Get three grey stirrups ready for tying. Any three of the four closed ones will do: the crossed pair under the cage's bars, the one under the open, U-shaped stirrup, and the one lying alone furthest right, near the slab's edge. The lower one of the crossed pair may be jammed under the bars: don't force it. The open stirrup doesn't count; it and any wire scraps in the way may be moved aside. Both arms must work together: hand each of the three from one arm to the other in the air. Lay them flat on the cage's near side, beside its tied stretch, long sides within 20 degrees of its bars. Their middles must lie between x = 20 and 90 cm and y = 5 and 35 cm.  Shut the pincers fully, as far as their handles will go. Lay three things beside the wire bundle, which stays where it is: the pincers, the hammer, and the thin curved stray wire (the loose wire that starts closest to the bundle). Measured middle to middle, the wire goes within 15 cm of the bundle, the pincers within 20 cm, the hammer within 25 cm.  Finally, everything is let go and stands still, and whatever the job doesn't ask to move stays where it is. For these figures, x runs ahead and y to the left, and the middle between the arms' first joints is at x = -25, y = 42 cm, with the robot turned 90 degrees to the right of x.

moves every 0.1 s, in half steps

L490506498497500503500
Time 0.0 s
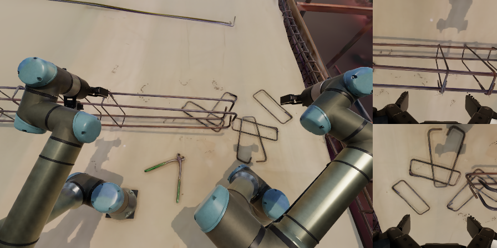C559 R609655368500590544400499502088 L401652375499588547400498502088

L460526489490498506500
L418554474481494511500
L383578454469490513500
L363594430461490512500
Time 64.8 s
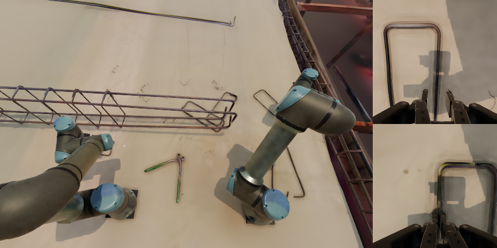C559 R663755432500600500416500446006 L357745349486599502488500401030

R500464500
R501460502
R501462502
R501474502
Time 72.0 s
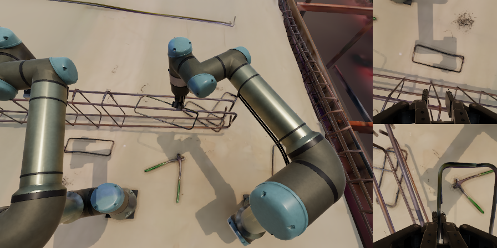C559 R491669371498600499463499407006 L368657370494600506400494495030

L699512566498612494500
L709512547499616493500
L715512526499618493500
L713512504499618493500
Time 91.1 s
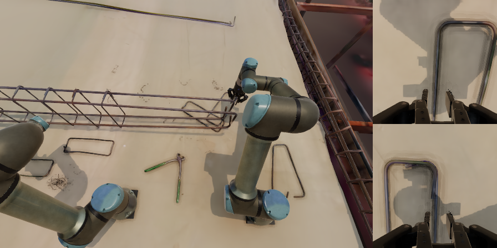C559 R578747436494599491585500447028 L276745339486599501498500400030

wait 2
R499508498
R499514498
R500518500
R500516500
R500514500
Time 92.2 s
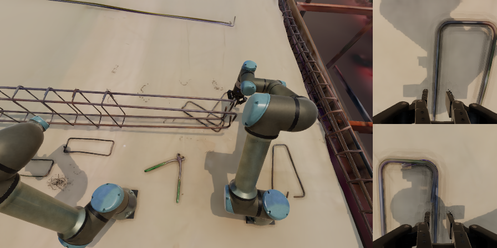C559 R578752436494599491585500447028 L276745339486599501498500400030

R500510500
R499508498
R499508498
R499506498
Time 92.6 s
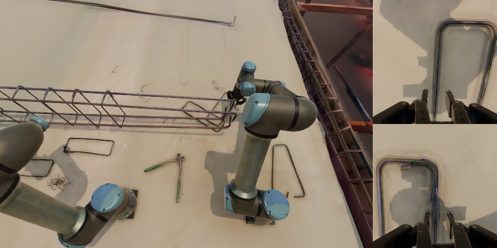C559 R578753436494599491585500447028 L276745339486599501498500400030

R498506501
R498506501
R498508501
R498506501
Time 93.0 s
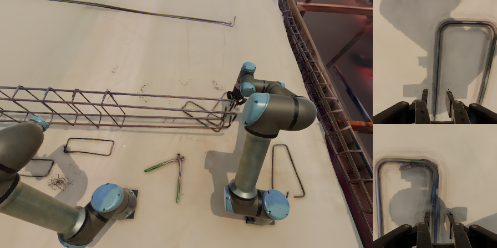C559 R578754436494599491585500447028 L276745339486599501498500400030

R499506498
R499506498
R499506498
R498506501
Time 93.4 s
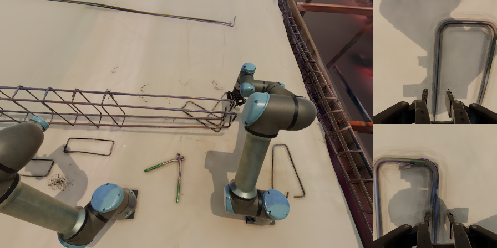C559 R578755436494599491585500447028 L276745339486599501498500400030

R498506501
R499504498
hold
hold
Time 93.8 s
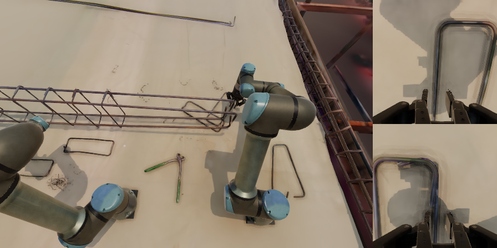C559 R578756436494599491585500447028 L276745339486599501498500400030

hold
hold
R498498501502500499472
R498498501500500500472
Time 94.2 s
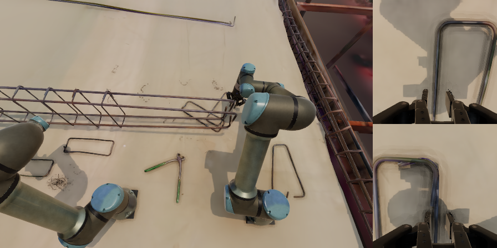C559 R578756436494599491585500447028 L276745339486599501498500400030

R500500500500500500473
R500500500500500500488
R501502502500500500493
R501500502500500500493
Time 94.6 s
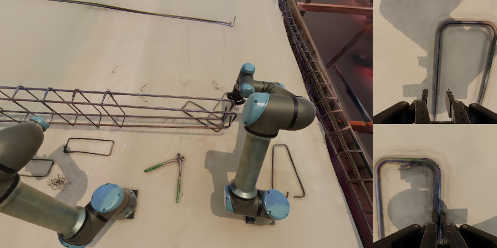C559 R578756436494599491585500447007 L276745339486599501498500400030

R500500500500500500494
hold
hold
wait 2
R503490500505500496494
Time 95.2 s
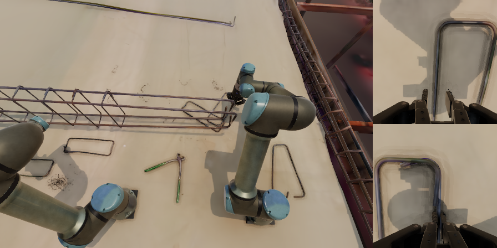C559 R578756436494599491585500447007 L276745339486599501498500400030

R504480499510500494494
R506470498515500490494
R504468499516500491494
R504468499516500491494
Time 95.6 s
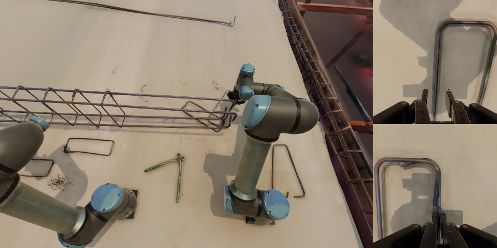C559 R579751436500600500585500447007 L276745339486599501498500400030

R504470499516500491494
R504470499515500490494
R503470500515500490494
R503470500515500493494
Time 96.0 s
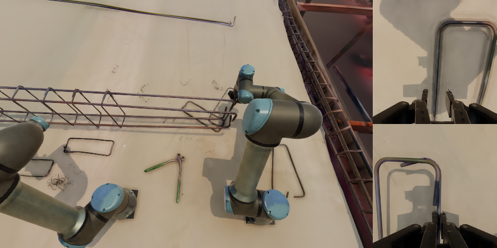C559 R580746435505599510585501447007 L276745339486599501498500400030

R503470500515498493494
R502480509512496498494
R501490517508492501494
R498500523505490506494
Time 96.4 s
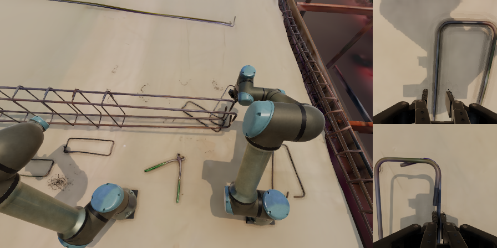C559 R580743437506598516586503449007 L276745339486599501498500400030

R501502523505490506494
R501504523504490507494
R501504523502492506494
R499504524502492506494
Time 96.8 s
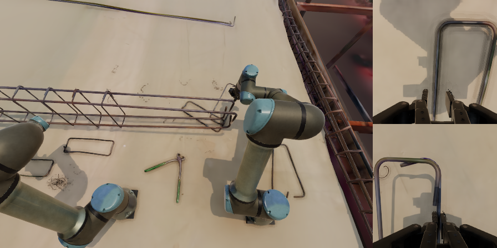C559 R580744441501598519589508455007 L276745339486599501498500400030

R500504521504492505494
R500502521505490506494
R500502521504490505494
R504502523501494504494
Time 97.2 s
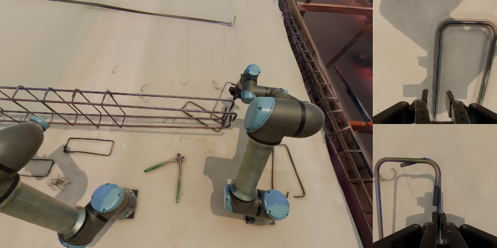C559 R580744444497598521591512460007 L276745339486599501498500400030

R508500522501496502493
R510498521
R508500519
R510498521
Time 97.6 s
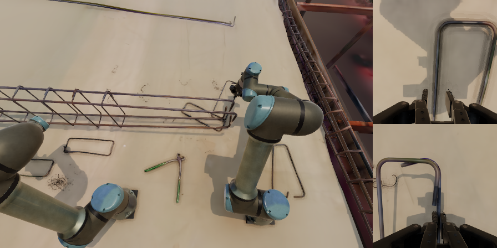C559 R581744449496598521591513461007 L276745339486599501498500400030

R508498519500498500494
R510494518497498497494
R510492515496500493494
R511488517496502493494
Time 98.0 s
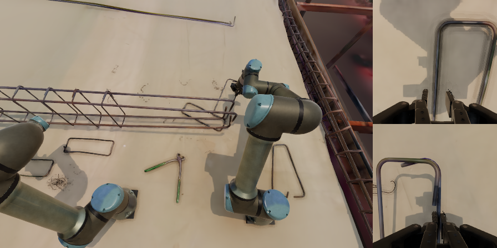C559 R584743452498598520592510462007 L276745339486599501498500400030

R509486516498502494494
R511482519
R511482519497500497494
R511480522
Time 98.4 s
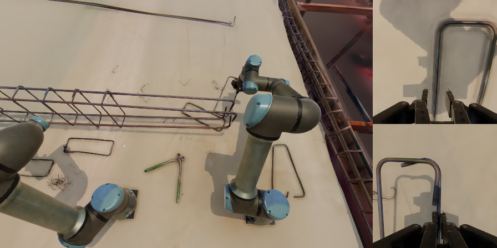C559 R585740455500598519592507461007 L276745339486599501498500400030

R512482521497502497494
R512480521
R512482521
R511480522500500497494
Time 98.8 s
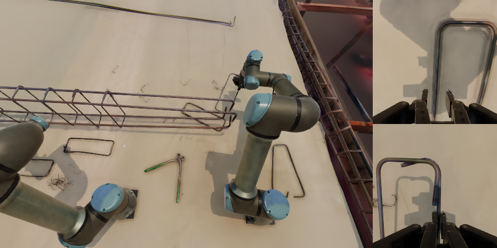C559 R587736459502598518591506460007 L276745339486599501498500400030

R512482521
R509488514
R502496506
hold
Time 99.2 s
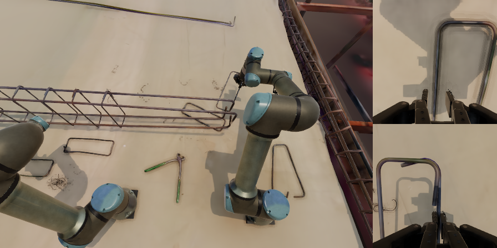C559 R589734461503598518592505460007 L276745339486599501498500400030

hold
R495486504
R482446510
R463390515498498501494
R445334515500496503494
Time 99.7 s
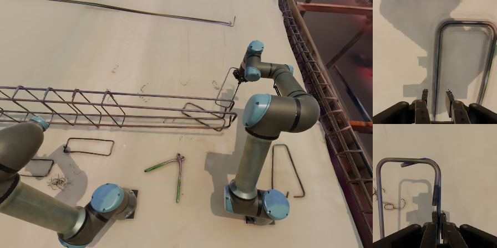C559 R585722463502599517592505461007 L276745339486599501498500400030

R434298503498496504494
R426280484
R424280465498498504494
R430302451498496504494
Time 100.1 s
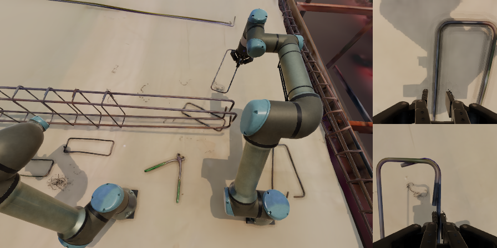C559 R572683459499599515592506462007 L276745339486599501498500400030

R445342450
R463398463
R482452481
R496486495
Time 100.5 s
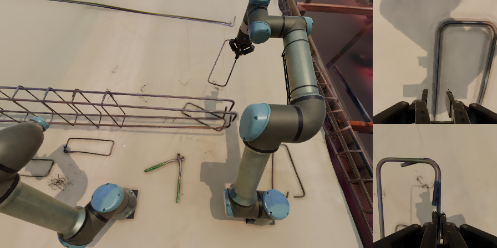C559 R566667454498599515593507463007 L276745339486599501498500400030

R499496498
R499496498
R499496498
R499496498
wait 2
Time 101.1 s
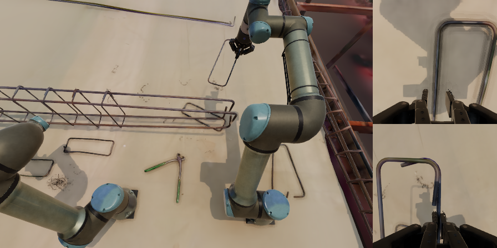C559 R566666454498599515593507463007 L276745339486599501498500400030

hold
R470498483498498501494
R394496433494492505494
R301494356488486507494
R236496275482480510494
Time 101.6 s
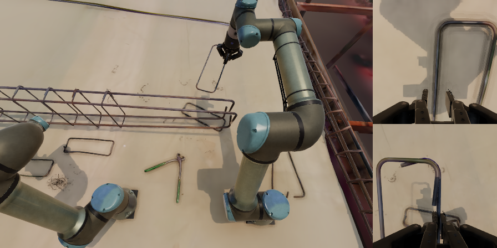C559 R542666437494599510594508468007 L276745339486599501498500400030

R321498337487486506494
R330502303485486504494
R335510260481484503494
R357508286484486503494
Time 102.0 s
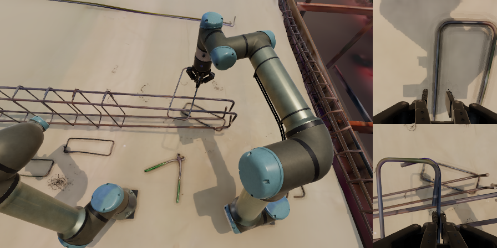C559 R508666396491600499597508477007 L276745339486599501498500400030

R400508307487488500494
R425514320489490499494
R428514315489488499494
R476506421494494500494
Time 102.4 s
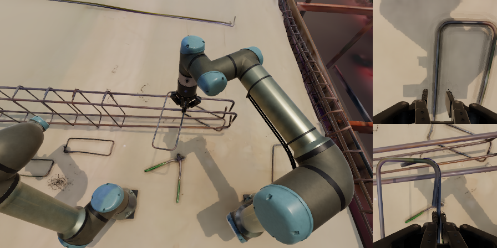C559 R495668366492599492598507483007 L276745339486599501498500400030

R495502481
hold
hold
hold
L502488509
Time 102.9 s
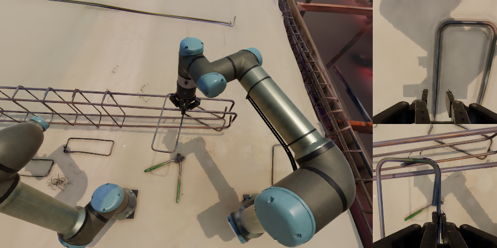C559 R495668365492599491598507484007 L276745339486599500498500400030

L514454532500506500500
L531402565500512500500
L555354590500516500500
L579318601501518502500
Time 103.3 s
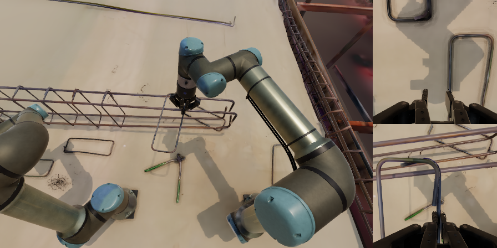C559 R495668365492599491598507484007 L284726351487599501491500400030

L604296596501520502500
L625284580501524502500
L636290556501524502500
L635306530503522500500
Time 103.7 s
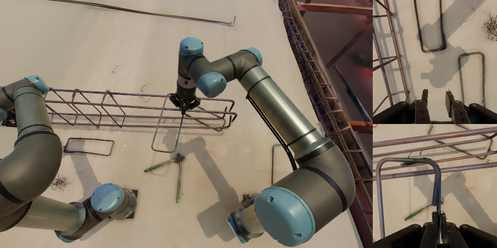C559 R495668365492599491598507484007 L306688364486599504476501403030

L623336509503518500500
L600374497500514500500
L565422493500508500500
L527466495
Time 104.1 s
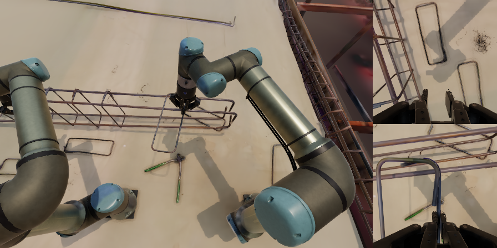C559 R495668365492599491598507484007 L323667364487599505469501405030

L506492498
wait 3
L505498506
L523498518500506500500
L550496534500514500500
